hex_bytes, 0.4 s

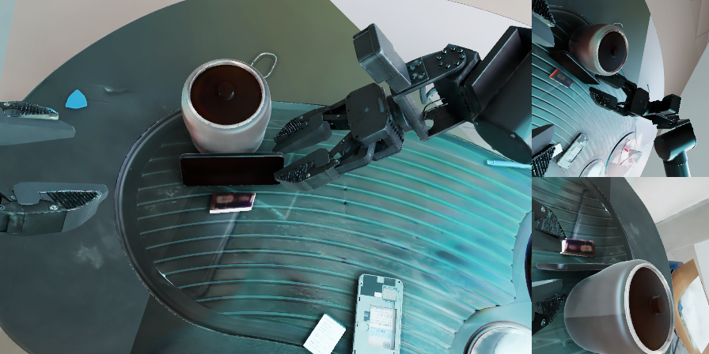R 54 661 294, -82 54 -18, -5 25 97, 32. L -143 492 218, 78 55 31, 52 -28 -81, 82. Camera 708, 5 92 38, 100 -5 0

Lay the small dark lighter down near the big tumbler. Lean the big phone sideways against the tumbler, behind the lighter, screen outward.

87F7BD3B08008008001BE800800800800800800015
